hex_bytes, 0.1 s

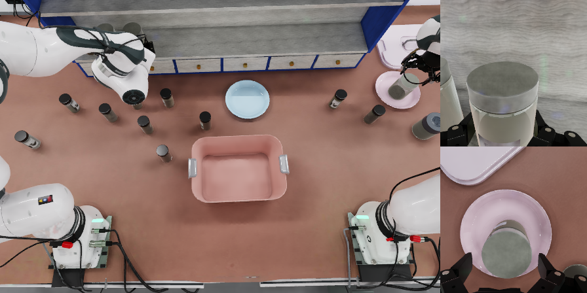R 749 930 631, 0 100 0, 81 0 -58, 86. L -336 880 775, -17 32 93, 98 0 18, 70. Camera 1045, -1 94 35, 100 1 0

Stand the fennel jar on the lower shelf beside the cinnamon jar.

80080080080080080008480080080080080080098E
